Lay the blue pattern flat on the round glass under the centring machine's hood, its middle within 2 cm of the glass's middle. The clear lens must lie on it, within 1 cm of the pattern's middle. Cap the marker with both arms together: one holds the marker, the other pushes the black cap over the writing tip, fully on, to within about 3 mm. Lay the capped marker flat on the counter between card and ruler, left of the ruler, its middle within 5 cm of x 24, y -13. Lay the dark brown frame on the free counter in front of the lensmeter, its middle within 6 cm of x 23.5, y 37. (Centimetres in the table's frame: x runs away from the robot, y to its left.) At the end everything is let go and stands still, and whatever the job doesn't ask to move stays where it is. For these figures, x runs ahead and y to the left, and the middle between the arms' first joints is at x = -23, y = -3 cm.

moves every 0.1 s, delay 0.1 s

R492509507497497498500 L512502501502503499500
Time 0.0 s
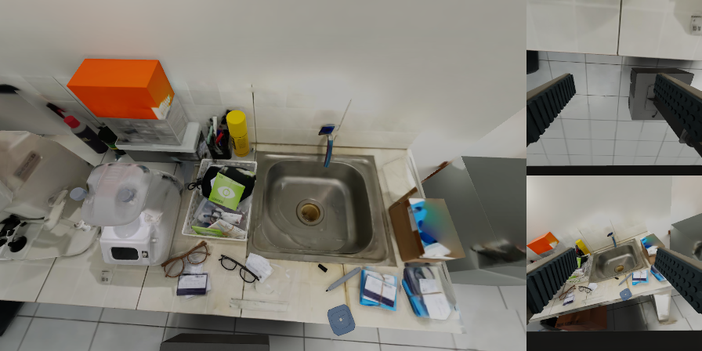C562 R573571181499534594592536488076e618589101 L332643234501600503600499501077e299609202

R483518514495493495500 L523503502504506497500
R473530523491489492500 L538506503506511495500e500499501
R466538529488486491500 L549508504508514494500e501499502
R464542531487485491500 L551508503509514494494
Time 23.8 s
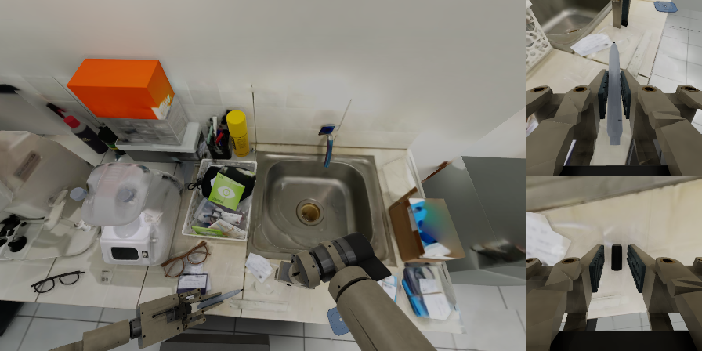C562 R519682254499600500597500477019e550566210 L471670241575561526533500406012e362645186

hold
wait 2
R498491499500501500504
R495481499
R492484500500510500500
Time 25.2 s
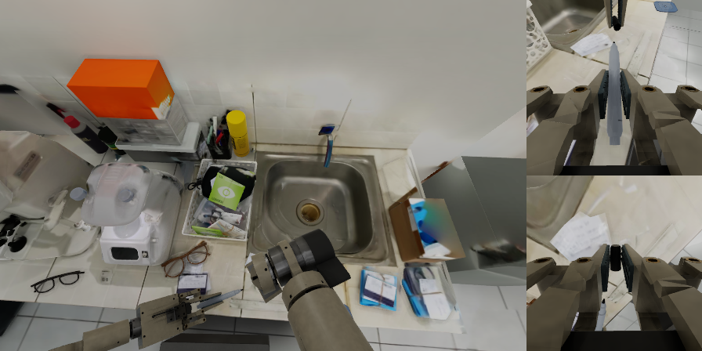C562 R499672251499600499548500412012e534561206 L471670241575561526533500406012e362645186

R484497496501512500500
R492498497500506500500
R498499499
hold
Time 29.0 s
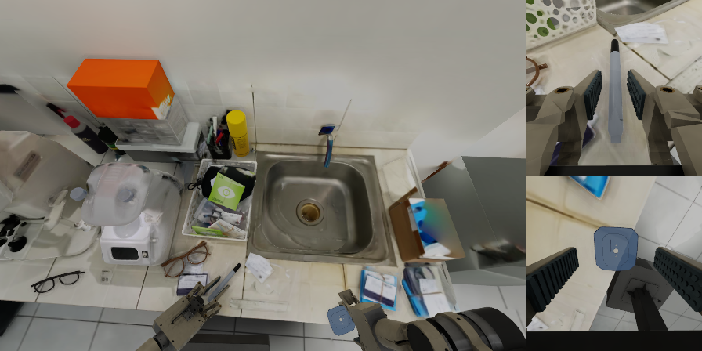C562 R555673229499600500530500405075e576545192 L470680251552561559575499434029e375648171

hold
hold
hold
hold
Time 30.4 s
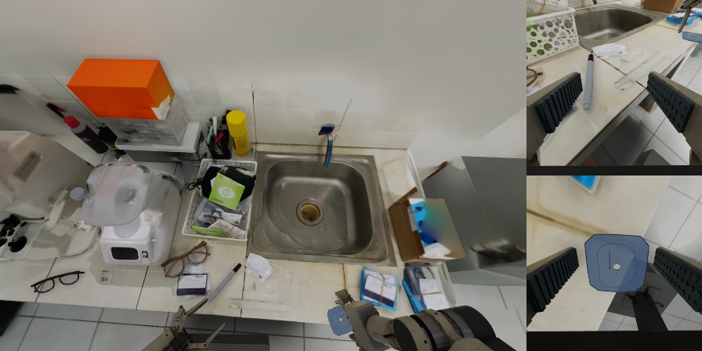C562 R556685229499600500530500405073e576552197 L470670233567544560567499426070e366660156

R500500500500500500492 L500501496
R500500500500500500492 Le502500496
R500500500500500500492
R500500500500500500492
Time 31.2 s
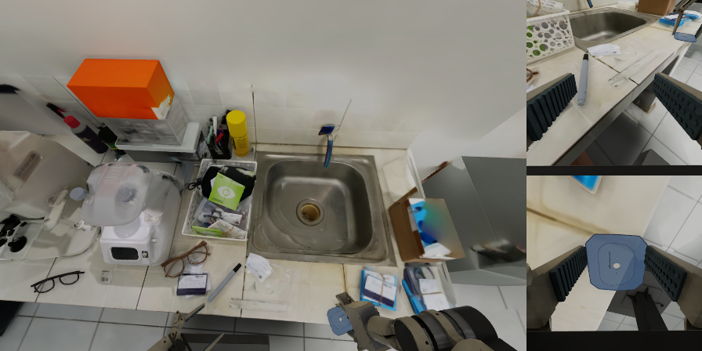C562 R556684229499600500530500405059e576552197 L470670231569543559565499424075e365661152

R500500500500500500492
R500500500500500500495
R500500500500500500492
R500496500500500500495
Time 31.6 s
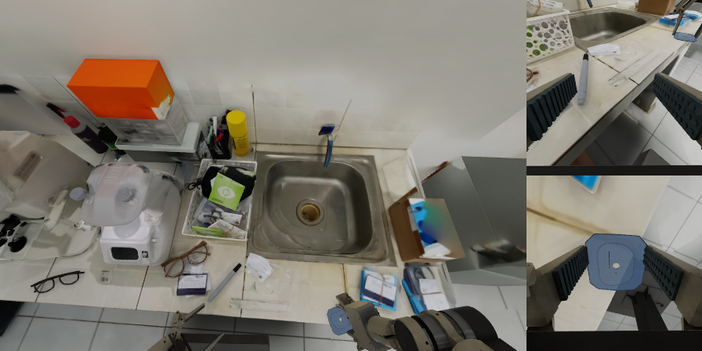C562 R556684229499600500530500405058e576552197 L470670231569543559565500424075e365661152

R500496500500500500515
R500498500500500500517
R500500500500500500513
hold
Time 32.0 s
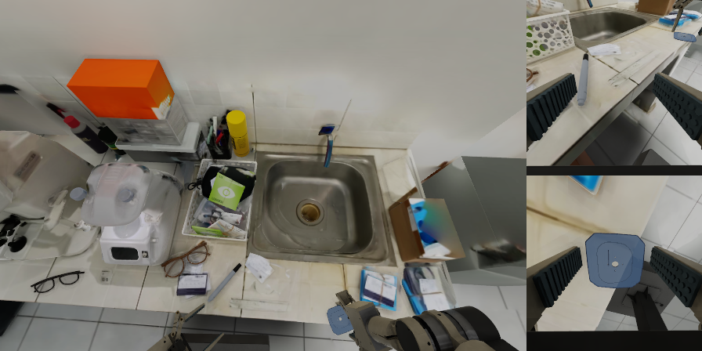C562 R556683229499600500531500405071e576551196 L470670231569543559565500424075e365661152

hold
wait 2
R500502499
R500504499
R500503500500500500495
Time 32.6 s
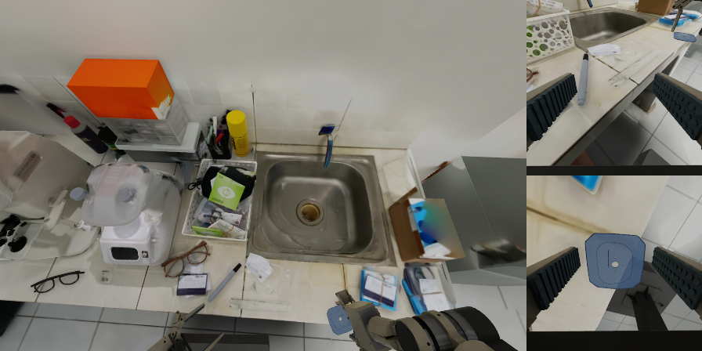C562 R556684229499600500531500405072e576551197 L470670231569543559565500424075e365661152

R500501500500500500495
R500500500500500500492
R500500500500500500492
R500500500500500500492
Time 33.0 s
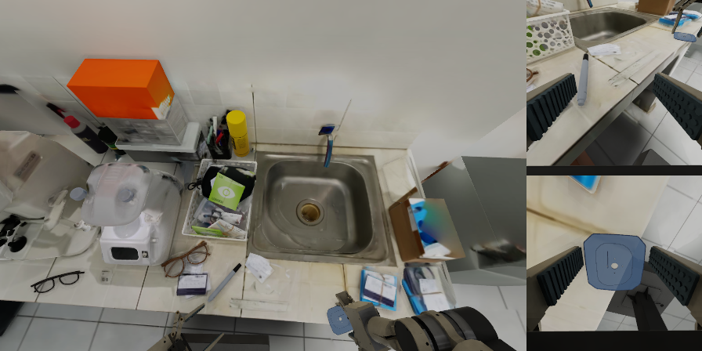C562 R556684229499600500530500405065e576552197 L470670231569543559565500424075e365661152

R500500500500500500492
R500500500500500500492
R500500500500500500492
R500500500500500500492
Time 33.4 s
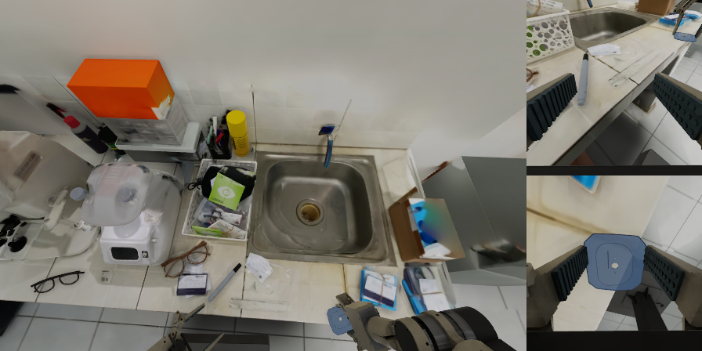C562 R556684229499600500531500405058e576552197 L470670231569543559565500424075e365661152

R500500500500500500495
R500500500500500500495
R501500500500500500506
R501501500500500500514
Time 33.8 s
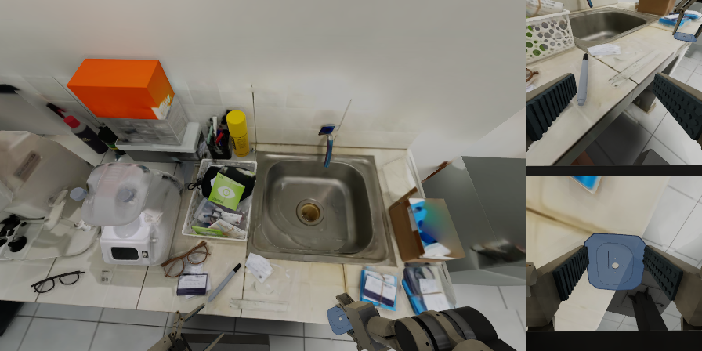C562 R556684229499600500530500405057e576552197 L470670231569543559565500424075e365661152

R500501500500500500512
R500500499500500500509
hold
hold
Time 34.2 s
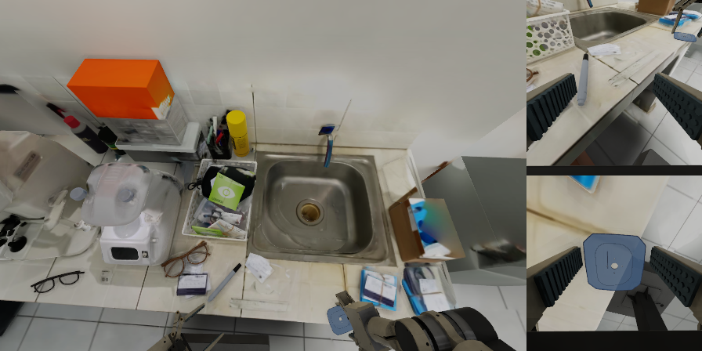C562 R556684229499600500531500405068e576552197 L470670231569543559565500424075e365661152

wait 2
R500502500
R500504500
R500503500
R500502500
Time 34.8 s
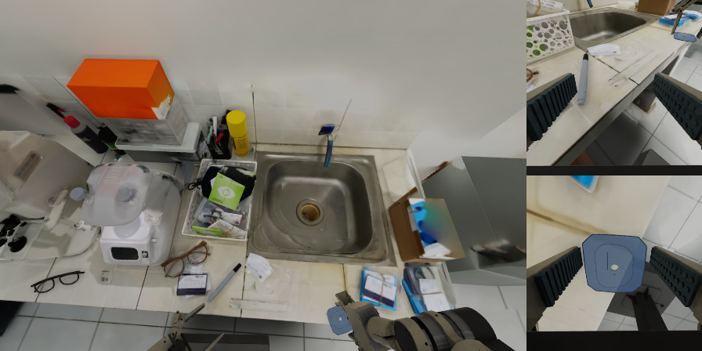C562 R556685229499600500530500405068e576552197 L470670231569543559565500424075e365661152

R500502500
hold
R500500500
R500500500
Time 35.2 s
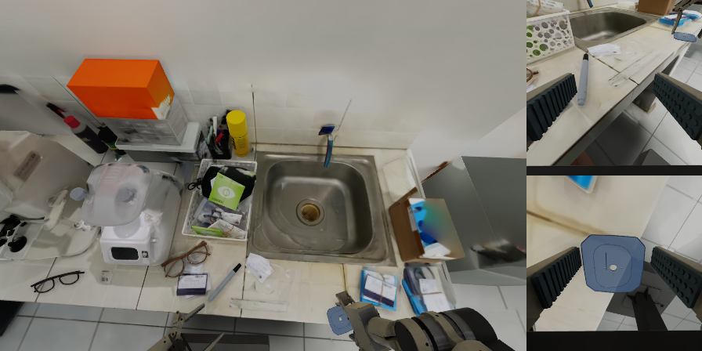C562 R556685229499600500530500405070e576552197 L470670231569543559565500424075e365661152

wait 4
R499500501
R498500502502501500500
hold
R500500500
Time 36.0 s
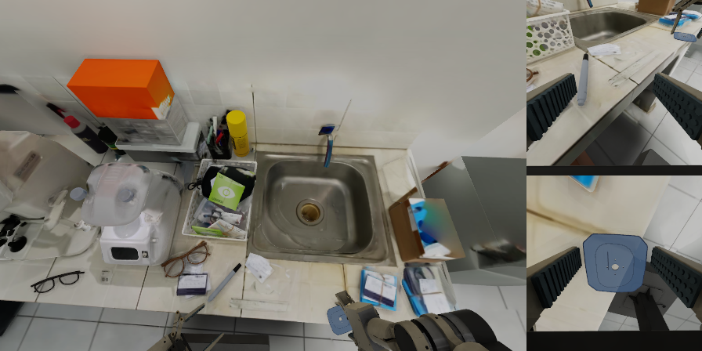C562 R556685229499600502530502405070e576552197 L470670231569543559565500424075e365661152

R500501500500500500495
R500501500500500500495
R500500500500500500494
hold
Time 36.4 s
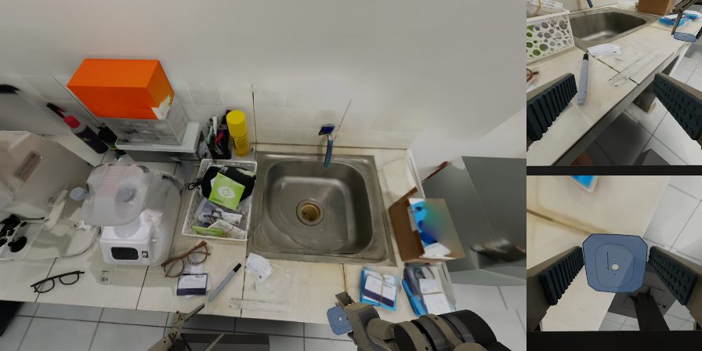C562 R556685229499600502530502404066e576552197 L470670231569543559565500424075e365661152

hold
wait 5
R500500500500500500495
R500499500500500500506
hold
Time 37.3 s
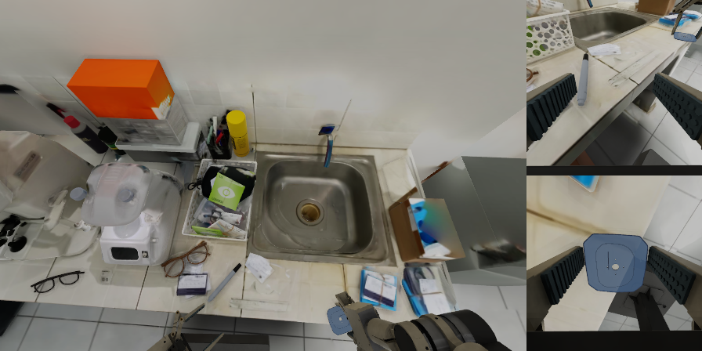C562 R556685229499600502530502404064e576552197 L470670231569543559565500424075e365661152

R500500500500500500506
hold
hold
hold
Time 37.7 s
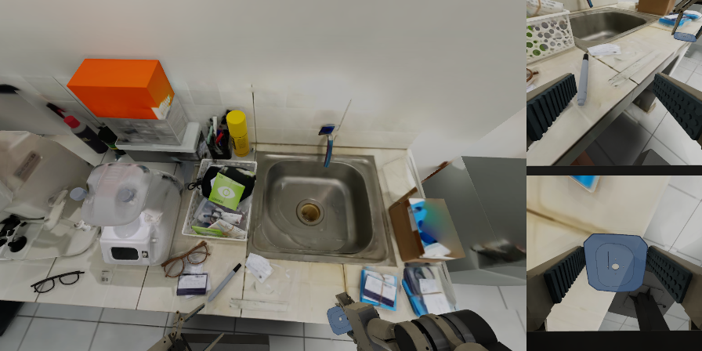C562 R556685229499600502530502404063e576551197 L470670231569543559565500424075e365661152

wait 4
R500497500
R500495500
R497487505500500500505
R495481509
R478485510501497500500
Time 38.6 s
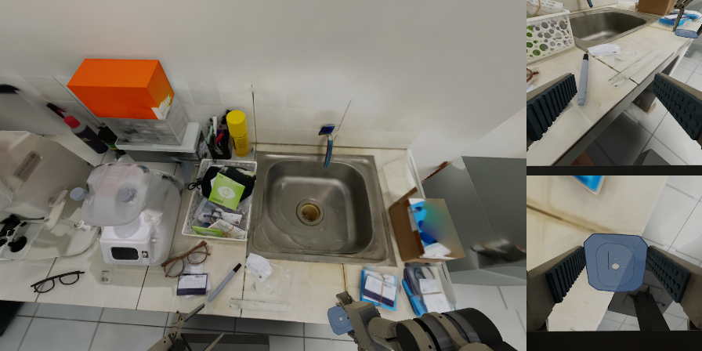C562 R555681230499600501530501404062e575550196 L470670231569543559565500424075e365661152

R463492508501494500500
R457496506500493500500
R455497506500492500500
R454497506500492500500
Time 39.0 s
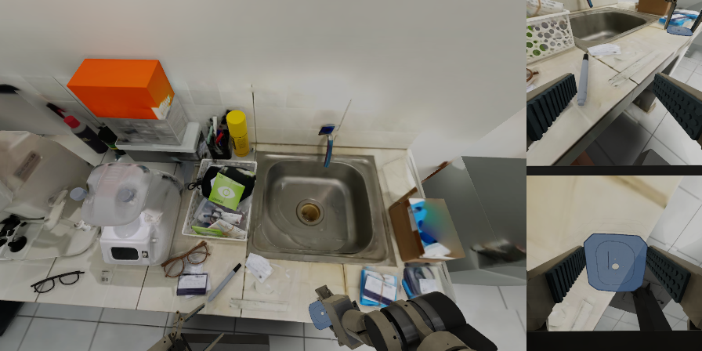C562 R540678234499600502538502407062e565548199 L470670231569543559565500424075e365661152

R454497506500493500500
R454498506500493500500
R455498505500493500500
R455498505500493500500
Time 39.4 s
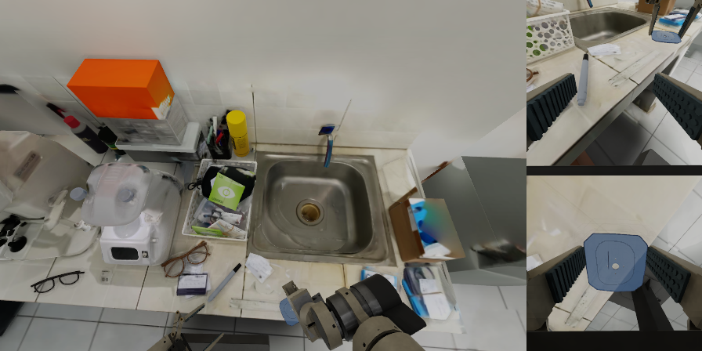C562 R520676237499600502548502412062e551550202 L470670231569543559565500424075e365661152

R454498506500492500500
R454497506500492500500
R454497505500493500500
R454498505500493500500
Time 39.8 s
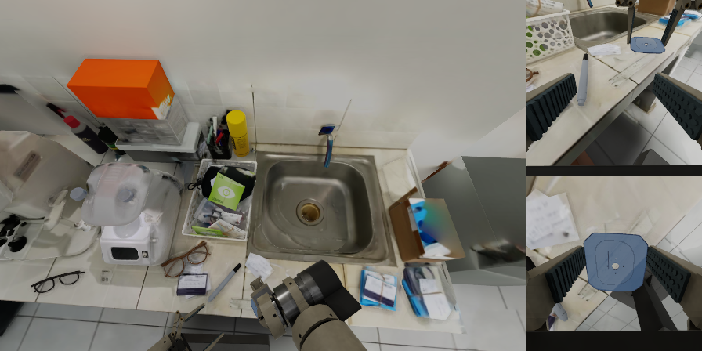C562 R501675239499600501557502418062e537554204 L470670231569543559565500424075e365661152

R454498505500492500500
R461499504500494500500
R469499503500495501500
R484499501
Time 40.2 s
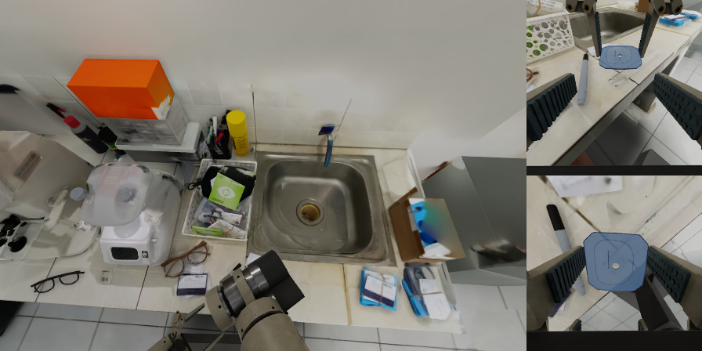C562 R483675242499600501565502424062e525559204 L470670231569543559565500424075e365661152

R496500500
hold
hold
L507503507
L513505514
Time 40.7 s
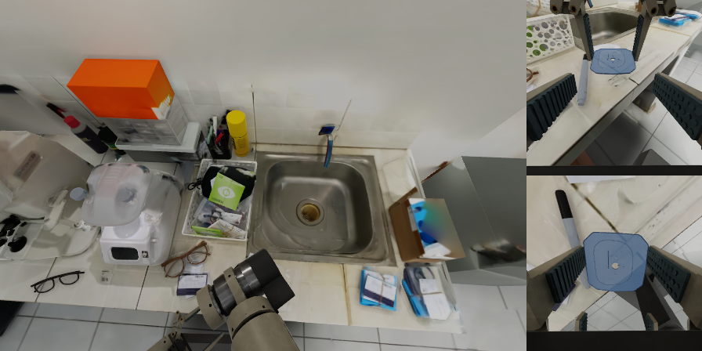C562 R481675242498600501566502425062e523561204 L470671232569543559565500424075e365661152

L514504515
L513503513
L511502512e512493504
L511501511e511493504
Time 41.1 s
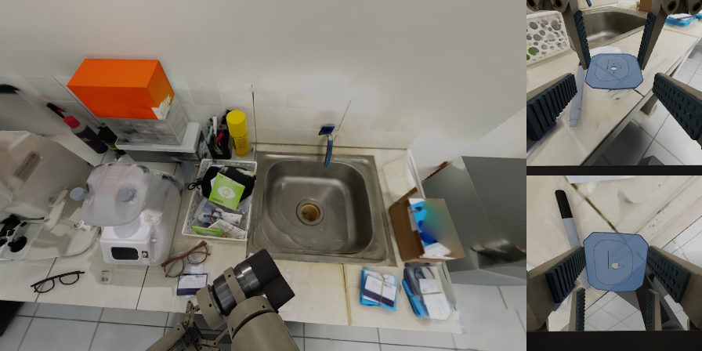C562 R481675242498600501566502425062e523561204 L476672237569543559565500424075e370658156

L506500506500499499494
L502499502501499500494
L500501500500500500489
L500500500500500500489
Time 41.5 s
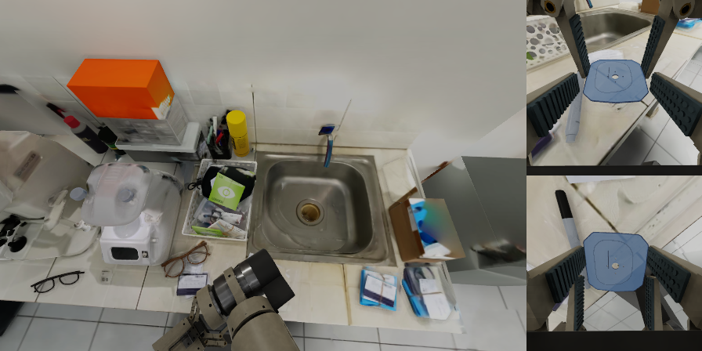C562 R481675242498600501566502425062e523561204 L478673239568542560566500425070e373656156

L500500500500500500489
L500500500500500500489
L500500500500500500489
L500500500500500500494
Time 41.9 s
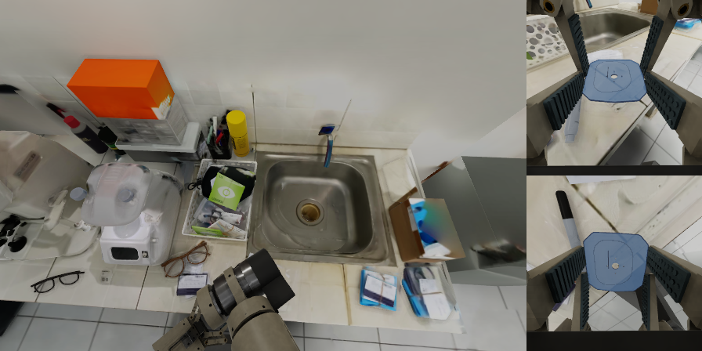C562 R481674242498600501566502425062e523561204 L478672239568542560566500425061e373656156

L500500500500500500494
R500500500500500500514 L500500500500500500494
R500500500500500500514 L500500500500500500504
R500500500500500500511
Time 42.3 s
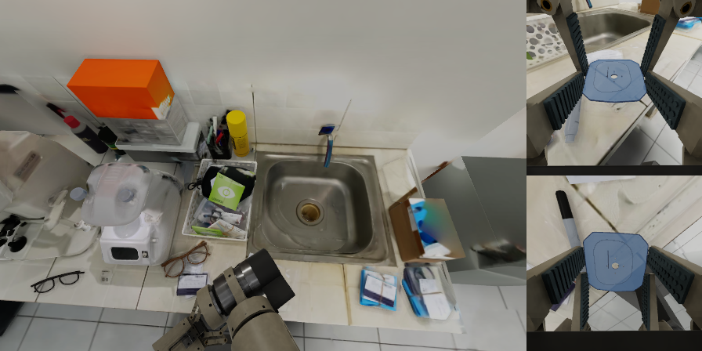C562 R481674242498600501566502425068e523561204 L478672239568542560566500425061e373656156

hold
hold
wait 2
R506489505 L491496494
R512477510 L482491489501500499500
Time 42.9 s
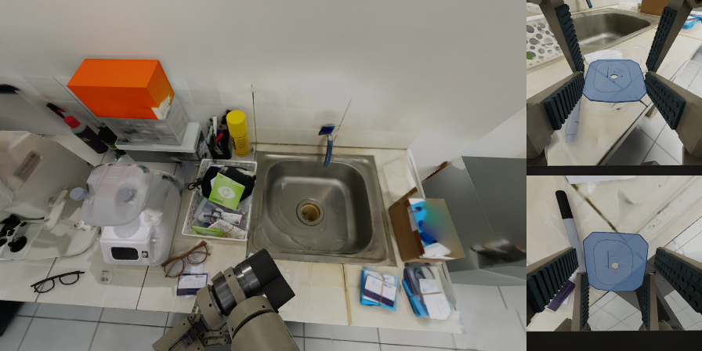C562 R481674242498600501566502425075e524560204 L478672239568542560566500425061e372657156

R522474507501501499500 L473484498502497498500
R530476501501501498500 L467479508502493499500
R538478495501500497500 L464475515501491499500
R542480490502500497500 L462472519501491499500
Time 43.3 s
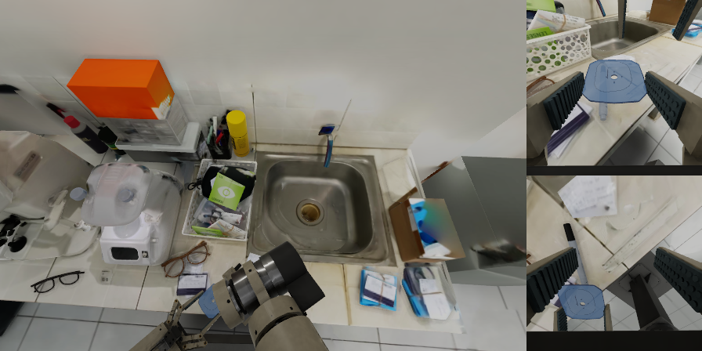C562 R492664243500600502566501425075e530551201 L465664240564539565571500430061e367660153

R543480489502500497500 L461471521501490499500
R543480490502500497500 L460471521501490499500
R535484492502500497500 L458475519502491499500
R528487493 L456479519502490499500e488502511
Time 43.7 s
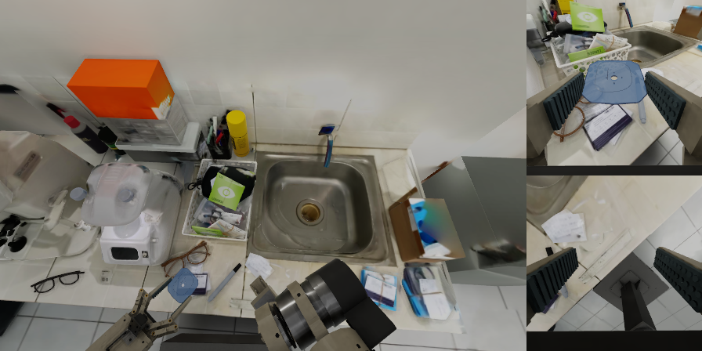C562 R510656238505600504566500425075e541540196 L448652249555538575581500441061e366660154

R515493497 L453485517500490500500e485502512
R503498500 L451488516500491500500
L450493514501490500500
L449497513501490500500
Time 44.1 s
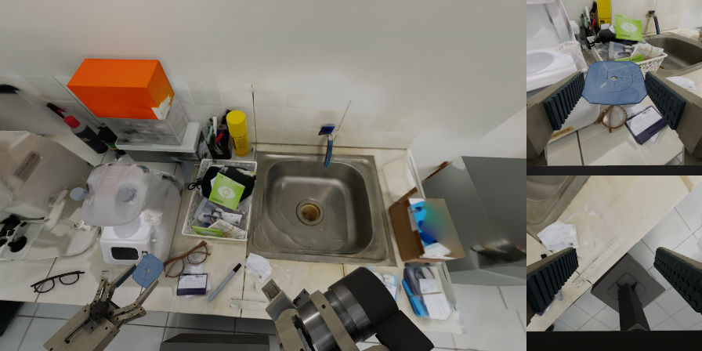C562 R515653237506600505566500425075e545536193 L427646257543537583589500454061e360661158

L449499512498491500500e481503506
L448499512497491501500e482501511
L457497511497492501500
L465499508496493501500
